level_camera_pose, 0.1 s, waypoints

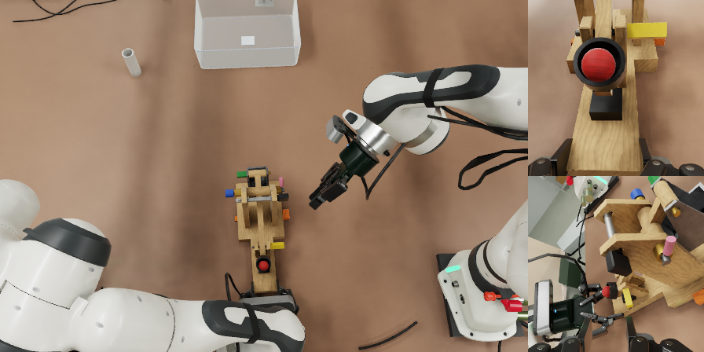R 109 943 375, -65 59 -48, 11 70 70, 35. L -9 1135 218, -6 64 77, 100 0 7, 61. Camera 1154, -1 91 42, 100 1 0
R527736344435559452511570570035 L498784304494564577600500507061

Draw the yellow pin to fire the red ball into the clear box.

R520748338434551445502574567036 L498784304495565576600500506021
